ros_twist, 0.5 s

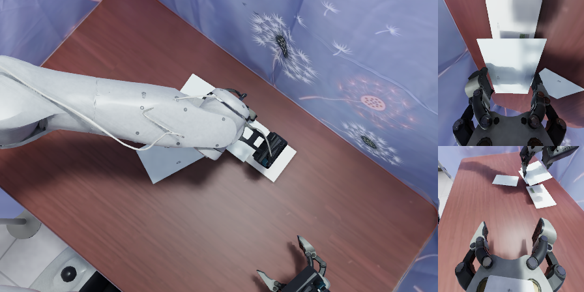R 341 -202 105, 24 91 -34, 97 -26 -1, 100. L 507 30 72, 26 0 -97, -97 3 -26, 84. Camera 311 -64 956, 16 10 -98, 58 -81 1

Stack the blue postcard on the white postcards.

right_twist: {linear: {x: 0.000, y: 0.000, z: 0.000}, angular: {x: 0.00, y: 0.00, z: 0.00}}
right_gripper: {position: 0.100}
left_twist: {linear: {x: 0.017, y: -0.077, z: -0.006}, angular: {x: 0.00, y: 0.00, z: -0.01}}
left_gripper: {position: 0.077}
